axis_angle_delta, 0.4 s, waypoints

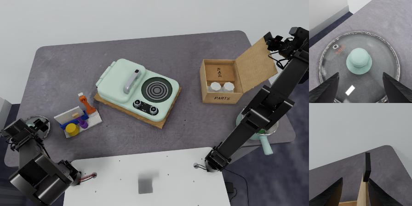R 434 -601 305, 94 4 -34, -9 -93 -36, 33. L 217 507 72, 54 51 -67, 68 -73 -1, 58. Camera -146 -44 865, 50 -3 -87, -9 -100 -1

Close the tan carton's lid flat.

right position: 0.8 -1.2 -0.7; rotation: 0.95 0.01 -0.31 3.0; gripper: 3.4
left position: 0.0 0.0 0.0; rotation: 0.69 -0.72 -0.02 0.1; gripper: 5.9
